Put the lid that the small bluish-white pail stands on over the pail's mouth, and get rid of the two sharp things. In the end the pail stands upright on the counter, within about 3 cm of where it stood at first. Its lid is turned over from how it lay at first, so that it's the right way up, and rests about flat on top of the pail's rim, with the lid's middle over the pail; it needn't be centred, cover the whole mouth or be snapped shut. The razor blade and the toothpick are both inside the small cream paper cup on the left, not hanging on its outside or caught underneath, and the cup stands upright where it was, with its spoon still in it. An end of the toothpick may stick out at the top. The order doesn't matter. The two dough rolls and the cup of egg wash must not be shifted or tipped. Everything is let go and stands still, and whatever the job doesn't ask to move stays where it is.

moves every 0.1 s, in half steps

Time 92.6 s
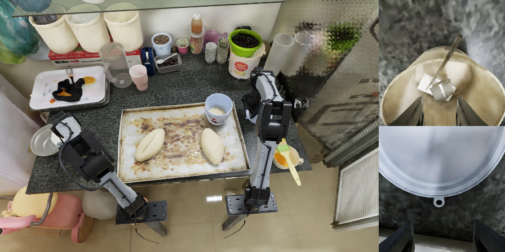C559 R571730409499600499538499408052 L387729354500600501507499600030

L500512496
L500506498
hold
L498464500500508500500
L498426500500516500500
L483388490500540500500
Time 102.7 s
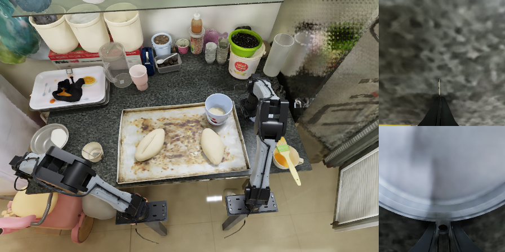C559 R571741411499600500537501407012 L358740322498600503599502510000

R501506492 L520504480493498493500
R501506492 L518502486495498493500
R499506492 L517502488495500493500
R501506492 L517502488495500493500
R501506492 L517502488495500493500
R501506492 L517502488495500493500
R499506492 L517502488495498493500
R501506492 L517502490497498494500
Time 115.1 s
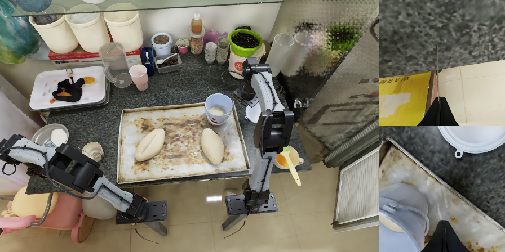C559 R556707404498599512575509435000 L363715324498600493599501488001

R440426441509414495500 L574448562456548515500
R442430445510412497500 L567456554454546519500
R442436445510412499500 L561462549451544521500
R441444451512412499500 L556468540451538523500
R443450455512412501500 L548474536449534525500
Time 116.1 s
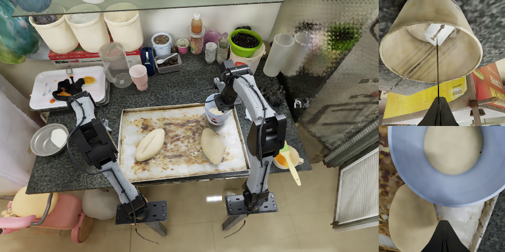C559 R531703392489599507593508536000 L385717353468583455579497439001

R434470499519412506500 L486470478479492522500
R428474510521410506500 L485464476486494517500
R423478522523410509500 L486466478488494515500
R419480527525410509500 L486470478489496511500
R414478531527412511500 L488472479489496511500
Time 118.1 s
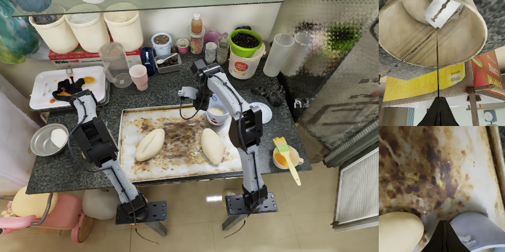C559 R504708398479598504517500599000 L384714351463578449581500441001

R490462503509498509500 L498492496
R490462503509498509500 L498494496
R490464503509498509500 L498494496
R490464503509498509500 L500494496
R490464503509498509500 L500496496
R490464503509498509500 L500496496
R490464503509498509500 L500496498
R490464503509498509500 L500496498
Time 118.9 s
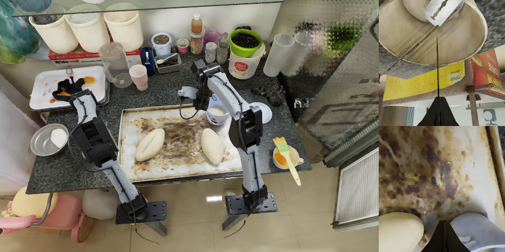C559 R504708398479598504517500599000 L384713351463577449581500441001

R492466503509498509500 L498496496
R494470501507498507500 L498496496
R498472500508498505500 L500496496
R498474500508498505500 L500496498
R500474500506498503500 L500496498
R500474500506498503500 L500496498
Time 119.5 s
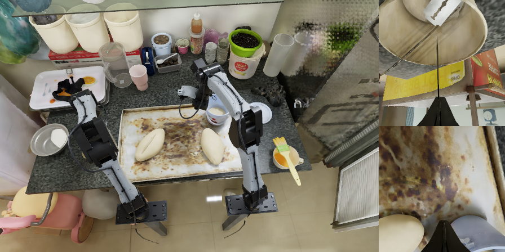C559 R503707398477597505516499599000 L384713351463577449581500441001

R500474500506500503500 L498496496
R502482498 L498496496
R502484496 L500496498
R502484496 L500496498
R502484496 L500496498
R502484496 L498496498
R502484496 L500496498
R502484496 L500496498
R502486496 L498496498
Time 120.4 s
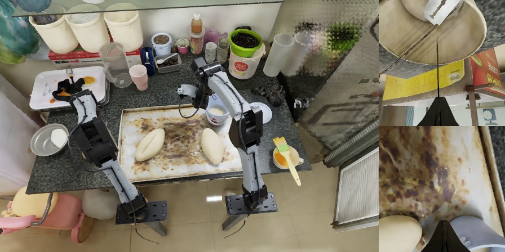C559 R503705399476597506516498599000 L384713350463577448581500441001

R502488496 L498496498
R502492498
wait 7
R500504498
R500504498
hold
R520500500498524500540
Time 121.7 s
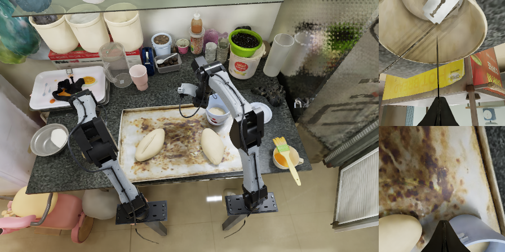C559 R503703398475597508517497599008 L384713350463577448581500441001

R540498502494548497540
R568492503492582495536
R591490510491606493513
R611492516489622491506
R619496519489632489500
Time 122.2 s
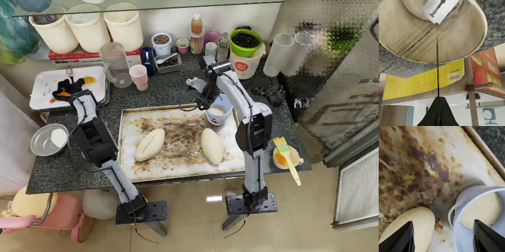C559 R510699398478597511554502584052 L384713350463577448581500441001

R621504517485634488500
R621510513485636490500
R627514512485636494500
R631514514486636498500
R631516512486636500500
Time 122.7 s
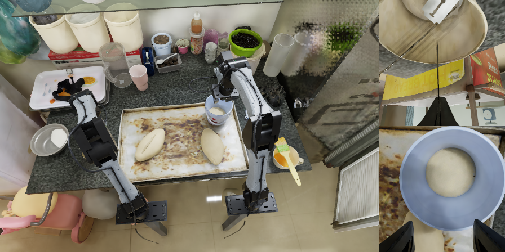C559 R532698404489598515599509513052 L384713350463577448581500441001

R629518512488636503500
R627522512488634503500
R625526514487634505500
R623564514482628502500
R619600515476622499500
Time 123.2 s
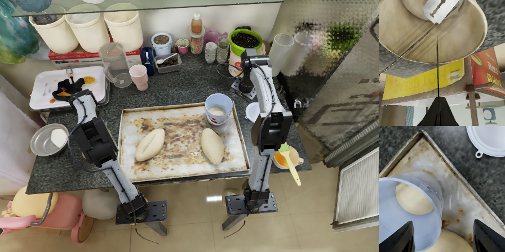C559 R554699408493599516577515438052 L384713350463577448581500441001

R599642515470598497500
R579676511466578494500
R561666511471556493500
R553640512479544492500
R545594511489530489500
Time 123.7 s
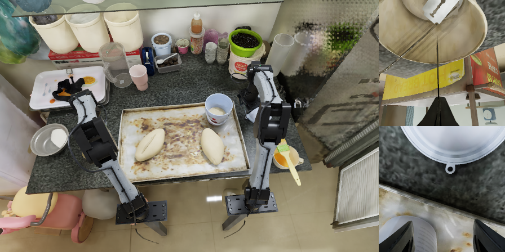C559 R564721409494600502547504412052 L384713350463577448581500441001

R538564504491520489500
R532550500493512489500
R530546497491510489500
R531546495489508489500
R529546491489508489500
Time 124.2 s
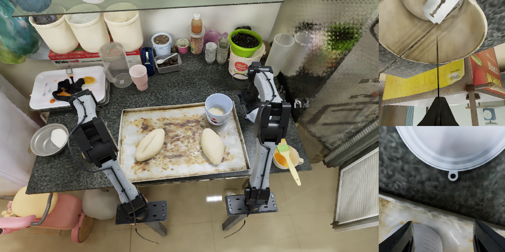C559 R565722411494600503543506410052 L384713350463577448581500441001

R529546491489508489500
R529546491489508489500
R529546491489508489500
R529546491489506489500
R529546491489506489500
R529548491489506489500
R529548491489506489500
R529546491489506489500
R529548491487506489500
R529546491487506489500
R529546491489506489500
R500500500500500500500
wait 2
R508502499
R510502499
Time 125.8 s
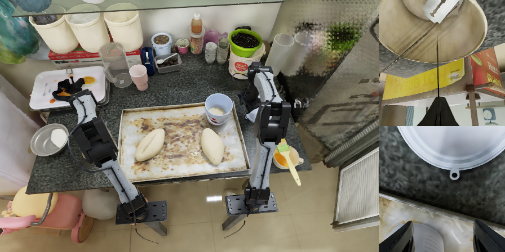C559 R564723411493600504543506410052 L384713350463577448581500441001

R510502499
R516514500497502494500 L498512500
R524526499495504491500 L496526500
R530540497493504489500 L496538500
R534554498491504489500 L496552500
R539568496489504487500 L496560502
R543584493487506487500 L495562506
R542596488485504486500 L493562507
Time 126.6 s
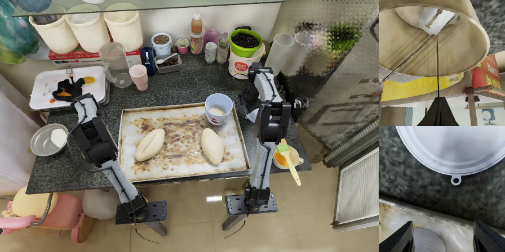C559 R566725411494600504542507410052 L384718349463577448581500442001

R539598490485504486500 L493560507
R535586492487504487500 L495554506
R533578494489502487500 L495550506
R531572491491502487500 L498548504
R531572489489502487500 L498548502
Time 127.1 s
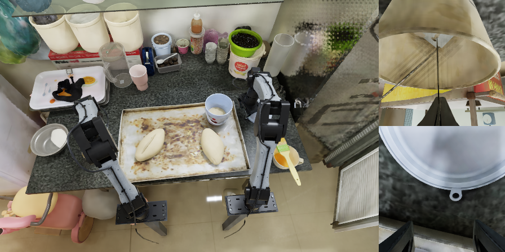C559 R567732412495600503542505409052 L383721350462578450581502442001

R530572487489502489500 L498550500494502497500
R530564487489502489500 L498546500494502497500
R528566485489502489500 L498544500494502497500
R530566485487502489500 L500542500494502497500
R530570483487502489500 L500542498492502497500
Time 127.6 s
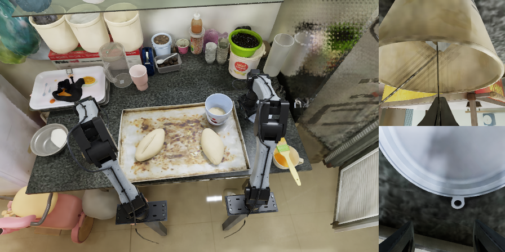C559 R567735412495600504542506409052 L383722350462578450581503442001

R528566483487502489500 L500542498492502497500
R528560481487502489500 L500542498492502497500
R528554483489502489500 L500542498494502495500
R528554483487502489500 L502542498494500495500
R528552481487502489500 L502542500494502495500
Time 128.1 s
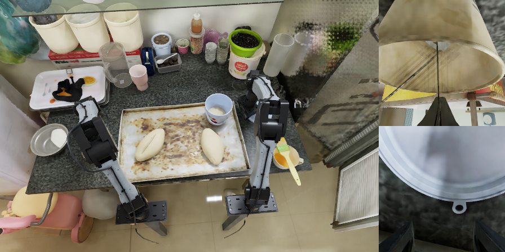C559 R567736412495600504542506409052 L383722350461578450581503442001

R528552481487502489500 L502542500494502495500
R528550481487502489500 L502542500494502495500
R528552481487502489500 L502542500494500495500
R528550481487502489500 L502542500492500495500
R528550481487502489500 L502538500494502495500
R528550481487502489500 L502532500494502497500
R528552481487502489500 L502530500
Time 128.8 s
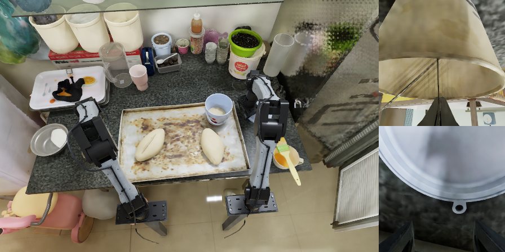C559 R567737412495600504542505409052 L383723350462577449581502442001

R528550481487502489500 L502528500
R526546483489502491500 L502528500
R522536486491502491500 L502528500
R519532488493502491500 L502528498
R519532488493502493500 L500524500
